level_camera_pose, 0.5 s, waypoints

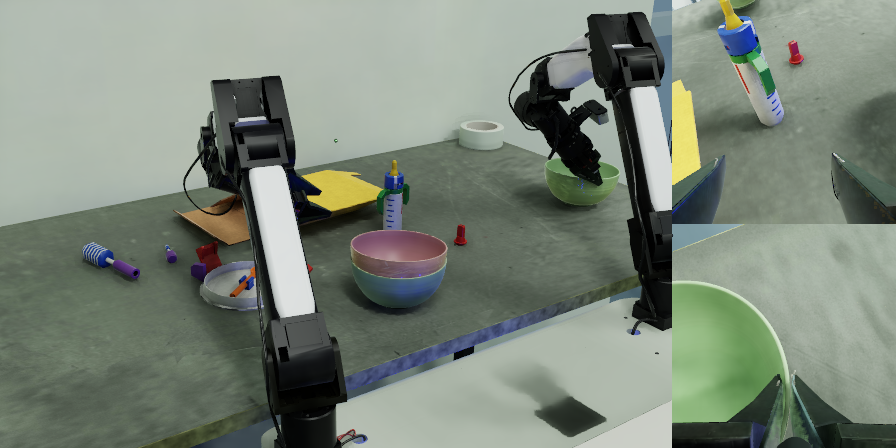R 505 520 1477, 65 75 13, 12 7 -99, 4. L -27 484 1261, 83 42 36, 28 24 -93, 60. Camera 592, 0 38 92, 100 0 0
R626630619565575513512507401004 L493621565583542536528524407060

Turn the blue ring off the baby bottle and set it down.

R627630618567573512512504401019 L494621565583542536528524407060
